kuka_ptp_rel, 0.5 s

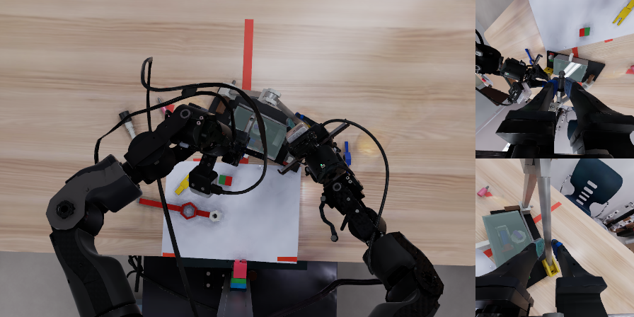R joints 27 35 -59 67 28 -1 1, 387 -88 103, 75 45 -48, 61 -74 27, 12. L joints -72 -28 81 78 80 -26 -71, 309 21 200, -9 -37 -93, 30 88 -37, 10. Camera 222 20 1209, 7 0 -100, 4 -100 0

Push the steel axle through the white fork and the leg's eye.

R: GRIP(0.0)
L: PTP_REL {A1 -3.29, A2 7.43, A3 3.41, A4 -7.38, A5 2.37, A6 2.16, A7 -3.65}
L: GRIP(0.0)
